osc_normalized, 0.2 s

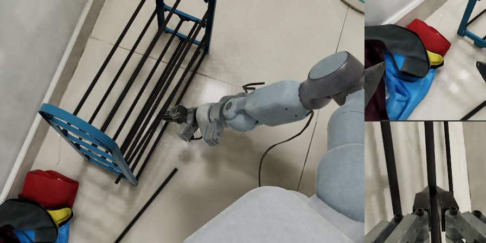R 475 -134 70, 60 56 -57, 55 23 80, 9. L 302 333 234, 77 -23 -59, -27 -96 1, 101. Camera 106 47 1455, 22 -16 -96, -59 -81 0

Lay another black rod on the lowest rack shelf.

[0.069, -0.047, -0.009, -0.002, 0.003, 0.052, 1.00, 0.000, 0.000, 0.000, 0.000, 0.000, 0.000, -1.00]
